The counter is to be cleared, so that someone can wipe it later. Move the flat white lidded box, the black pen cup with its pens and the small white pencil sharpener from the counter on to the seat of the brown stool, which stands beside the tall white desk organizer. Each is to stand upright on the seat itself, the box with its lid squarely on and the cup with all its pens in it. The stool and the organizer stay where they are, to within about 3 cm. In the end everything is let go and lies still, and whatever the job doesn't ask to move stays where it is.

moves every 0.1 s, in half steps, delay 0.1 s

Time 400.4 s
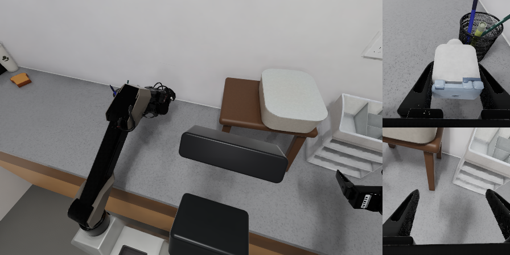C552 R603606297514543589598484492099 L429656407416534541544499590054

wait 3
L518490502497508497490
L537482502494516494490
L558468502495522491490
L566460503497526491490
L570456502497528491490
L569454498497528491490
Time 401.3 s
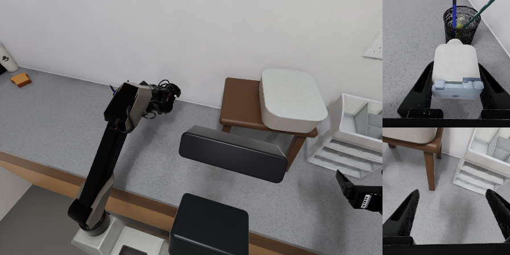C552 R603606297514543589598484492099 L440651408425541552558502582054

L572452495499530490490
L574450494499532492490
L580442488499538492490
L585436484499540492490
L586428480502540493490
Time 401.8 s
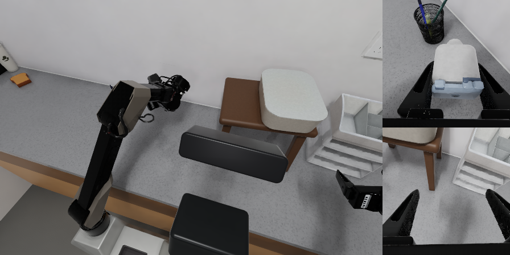C552 R603606297514543589598484492099 L457641406445547569579502562054

L585426478504542492490
L582428473504542494490
L578424468505542496490
L575422464507542496490
L571420461509540495490
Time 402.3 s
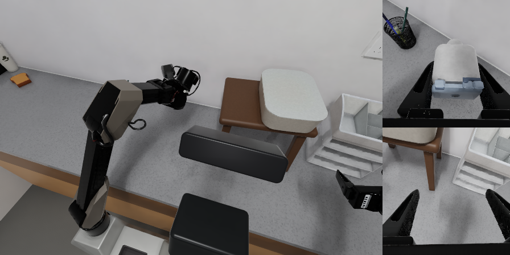C552 R603606297514543589598484492099 L477625401474547584595500530054

L566420457511540496490
L565418455514540497490
L563424456514540497490
L562430458513540496490
L563446466509538497490
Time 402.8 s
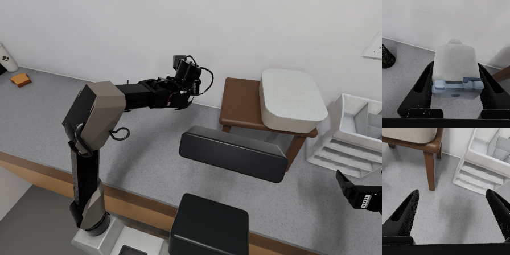C552 R603606297514543589598484492099 L493608391504540592600500495054

L565456474508536497490
L573470484508536497490
L576478489508538497490
L579492497504536499490
L579504503500534500490
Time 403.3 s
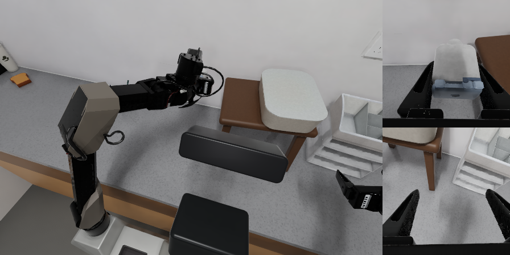C552 R603606297514543589598484492099 L509600386535534587593500463054

L581510509500532500490
L579514509500532500490
L580516511500532500490
L580518511501530502490
L576518512501530502490
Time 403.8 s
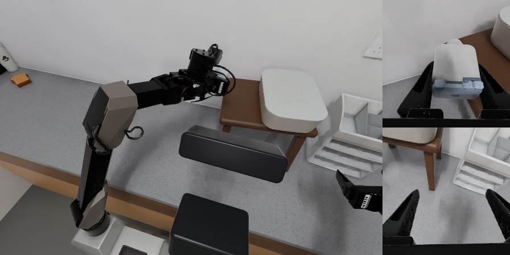C552 R603606297514543589598484492099 L529600386559533573578499438054

L568520513499526503490
L551520513498518501490
L537526515500512500490
L528532514501508502490
L522530514501506502490
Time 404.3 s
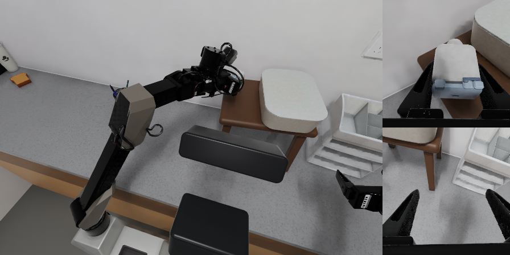C552 R603606297514543589598484492099 L541603387571534562566499425054

L518524511
L515518508500504500490
L510514505
L504514505
L501516504
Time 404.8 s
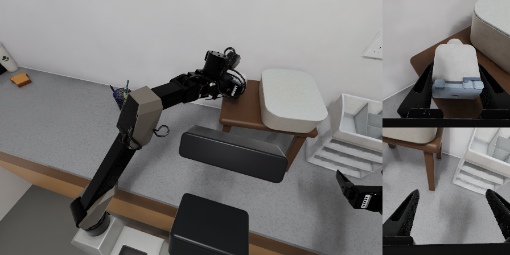C552 R603606297514543589598484492099 L545607388572534560564499423054

L501516504
L499508503
L499506503500502500526
L499508503501502502526
L499508503501502502521
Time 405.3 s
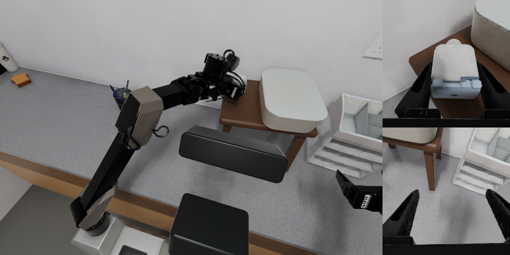C552 R603606297514543589598484492099 L545609388573533560564499423066

L501506502
L501504502
L501504502
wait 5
L483496487
L468490473
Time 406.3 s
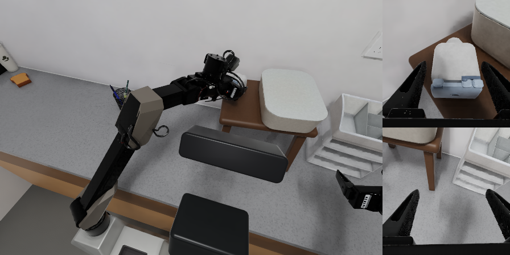C552 R603606297514543589598484492099 L545610388573534559563500422079

L449478460
L440462453
L429462458503496497500
L423470467503494497500
L418482483503492497506
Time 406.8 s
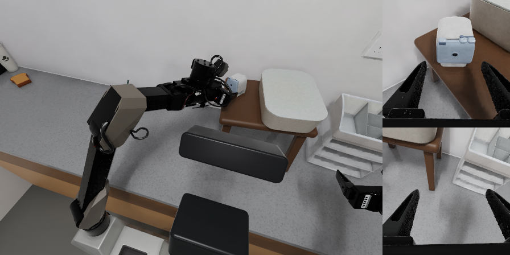C552 R603606297514543589598484492099 L533609380572535560564500423079

L416492495503490497506
L416498501503490497507
L417502503503490497500
L417502503503488497506
L417504503503488497500
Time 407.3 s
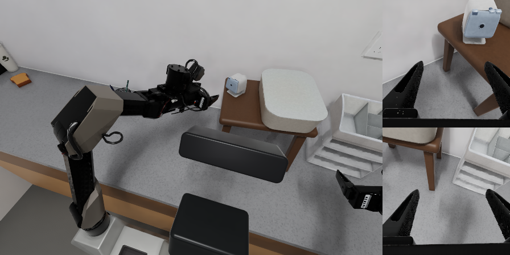C552 R603606297514543589598484492099 L515610379568532565569500428088

L419506504503490497505
L420508506501490497500
L418512508502490499500
L418512508502490499500
L419516510502490499500
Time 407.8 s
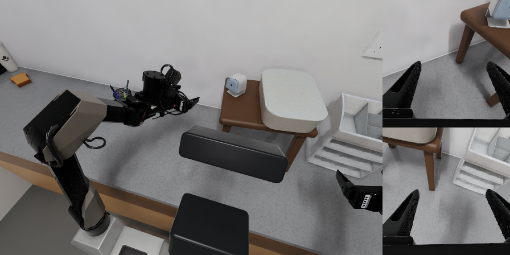C552 R603606297514543589598484492099 L497614381564530570574500433094

L420518512504490499500
L420522514502490499505
L420526514500490500505
L422526518502490499500
L424530517502490499500
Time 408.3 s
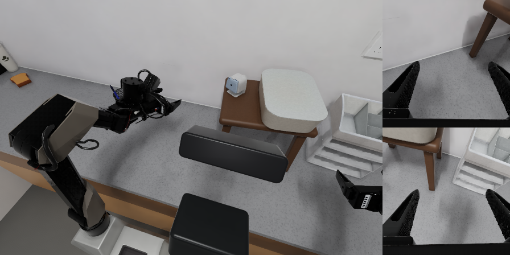C552 R603606297514543589598484492099 L480619384561528574577500437098

L424534519500490500500
L424538519498490501500
L425540521498492501500
L423540522498492501500
L423542522498490501500
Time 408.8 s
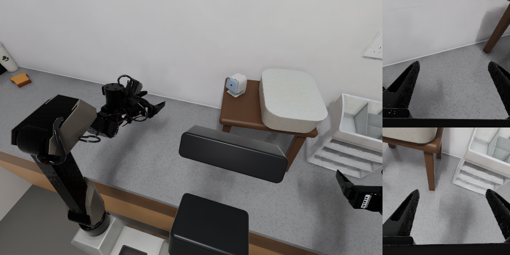C552 R603606297514543589598484492099 L463625387558526577580501440098

L423544522498490501500
L424544519496490501500
L422544520496490501500
L424542519498492501500
L425544521497492499500
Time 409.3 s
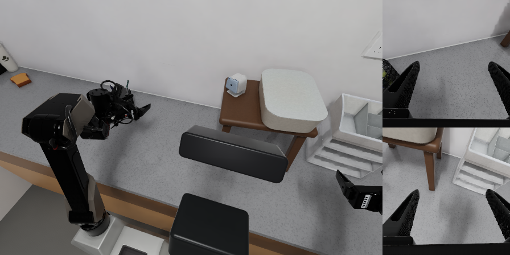C552 R603606297514543589598484492099 L447633392554525580583502444098

L422546520496490499500
L422548520496490499500
L424546519497492499500
L424546519497492499500
L424544519497492499500
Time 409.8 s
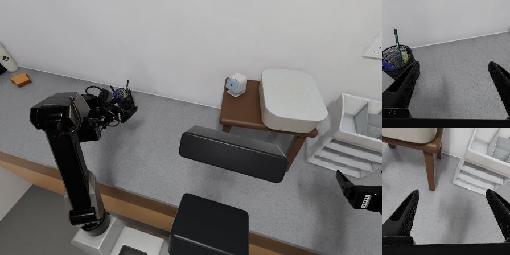C552 R603606297514543589598484492099 L431641396551525582585501447098

L425542521497492499500
L425542521498492501500
L426542519498492501500
L426542519499492498500
L427542520499492498500
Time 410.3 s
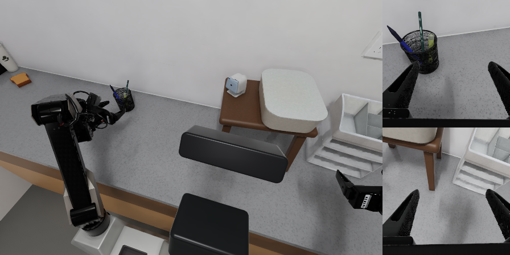C552 R603606297514543589598484492099 L414649401547524585587502451098

L431546526497492499500
L438546529497492499500
L461532522
L479532524
L489528531
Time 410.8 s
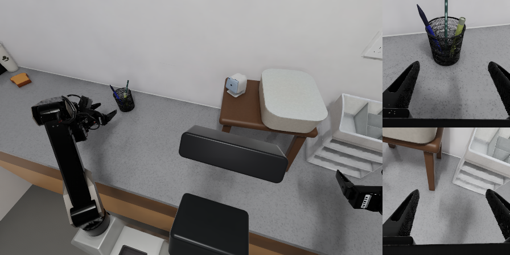C552 R603606297514543589598484492099 L401657407543524587589502455098

L494528532
L498524526499498498500
L503518522
L508514518
L510510516
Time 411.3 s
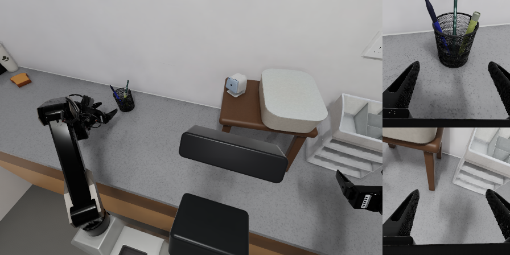C552 R603606297514543589598484492099 L400662413543524587590502456098

L510510516
L510508516
L510510516
L510508511
L506506506
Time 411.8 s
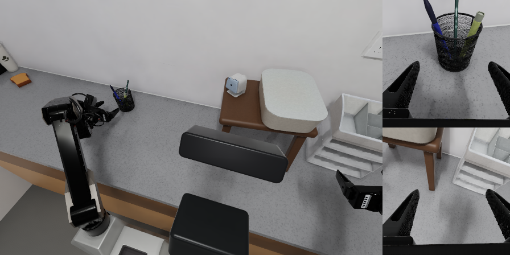C552 R603606297514543589598484492099 L401663416543523587590502456098

L503504503
hold
hold
hold
hold
hold
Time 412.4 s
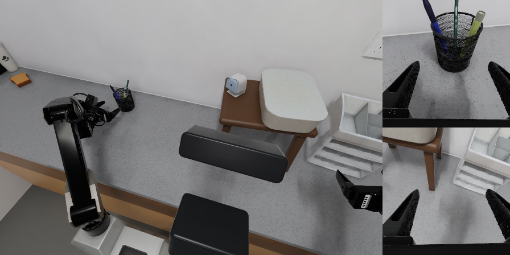C552 R603606297514543589598484492099 L402664417543523587590501456098

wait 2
L511506515
L521510531
L532516546
L539522552
L539522554
L539522554
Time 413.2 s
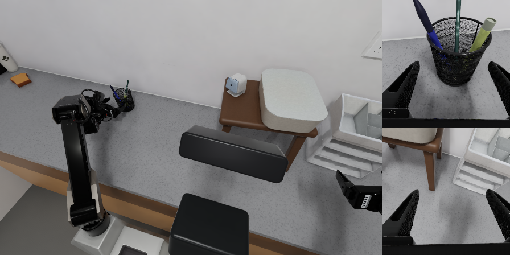C552 R603606297514543589598484492099 L407666426542523588590502457098

L532518551
L528514545
L517510526500502500494
L509506508500502500494
L500504500498500501489
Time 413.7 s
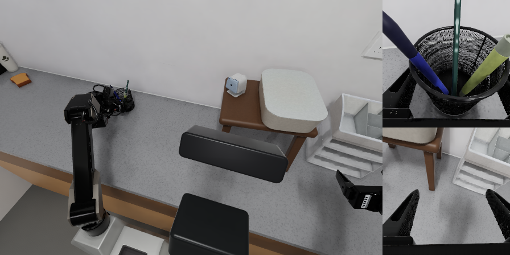C552 R603606297514543589598484492099 L413669436543523587590501455095

L498502501500500500489
L498498501500500500489
L498498501500500500489
L498498501502500499494
L500498500500500500494
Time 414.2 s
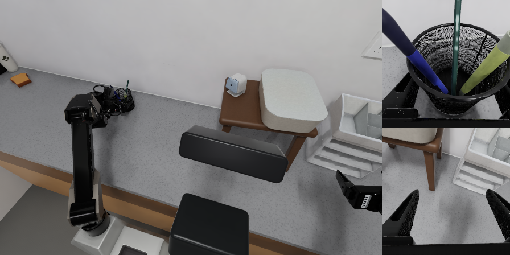C552 R603606297514543589598484492099 L413669436543524587590501455087

L500480500500500500494
L500462500500500500504
L498432501
L498406501
L498406501507500502500
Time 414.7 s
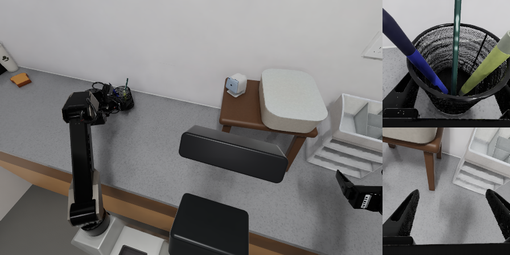C552 R603606297514543589598484492099 L413664436543526586590498456087

L499416503507500502500
L501450502
L501472502
L500486500
L498492501
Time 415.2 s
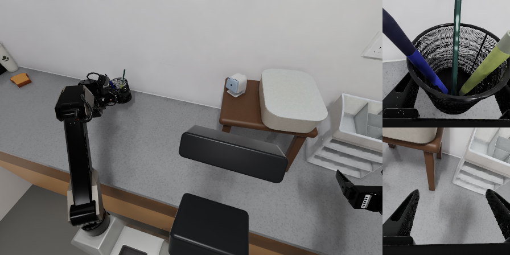C552 R603606297514543589598484492099 L413653436543525587590500456087

L498492501
L498492501
L501494502
hold
hold
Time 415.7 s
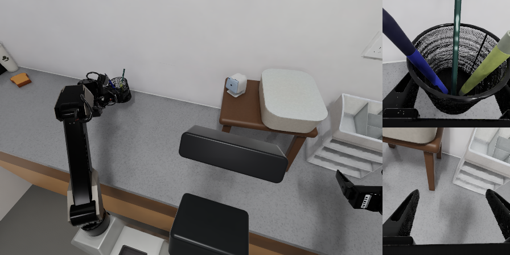C552 R603606297514543589598484492099 L413652436543524587590500456087

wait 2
L511488484
L523476469500502500500
L541450446502506499500
L555430431503508501500
L564418421503508501500
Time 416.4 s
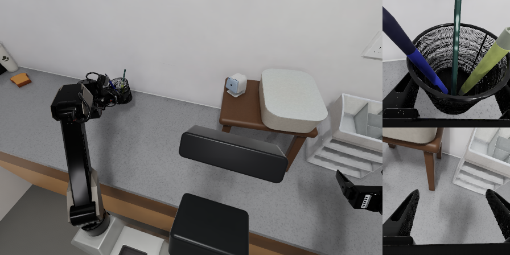C552 R603606297514543589598484492099 L417648429544525586589499455087

L567410418504508501500
L569410416504508501500
L568412414504508501500
L568412414504508501500
L568412414504508501500
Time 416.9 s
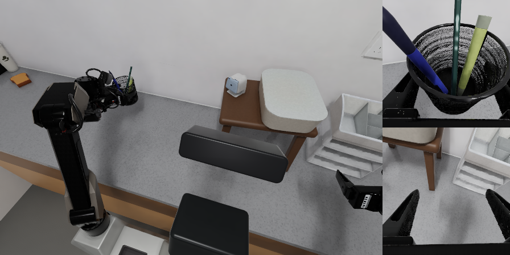C552 R603606297514543589598484492099 L432631410549525583586499449087

L567412412504508501500
L567412412506508498500
L569412411506508498500
L569414409504510501500
L568412407506510500500
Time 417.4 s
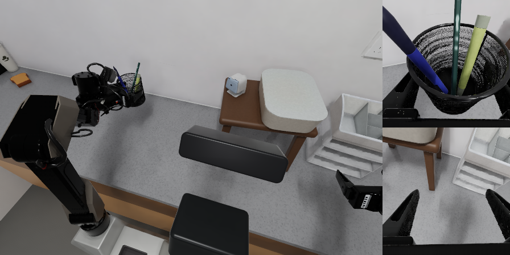C552 R603606297514543589598484492099 L446615390553526581584499445087

L569410409506510498500
L565416417506510498500
L561424425508510497500
L559438436506510498500
L559450444504510499500
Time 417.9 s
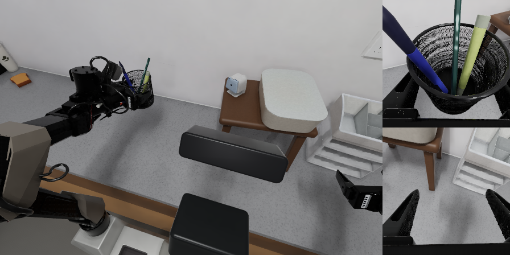C552 R603606297514543589598484492099 L459599372557526578581501441087

L566460450503510497500
L571466455501512497500
L578476461499512498500
L582482468499512498500
L588494474499514498500
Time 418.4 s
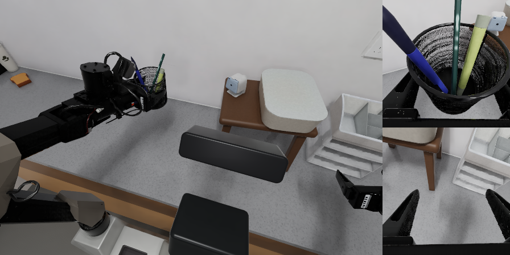C552 R603606297514543589598484492099 L473590363560524577579502438087

L588504481497514499500
L589512489496512499500
L589516495497510499500
L590520499498510501500
L589524502496510501500
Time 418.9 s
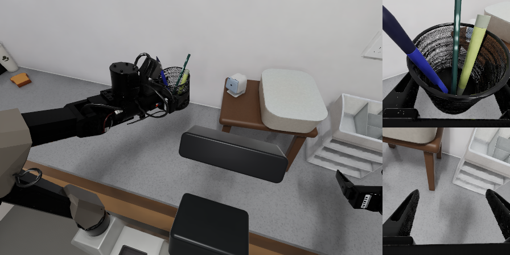C552 R603606297514543589598484492099 L491589360565522573574501433087

L587524502496510501500
L585526503496508501500
L585526503496508501500
L587524502498508501500
L585526503498508501500
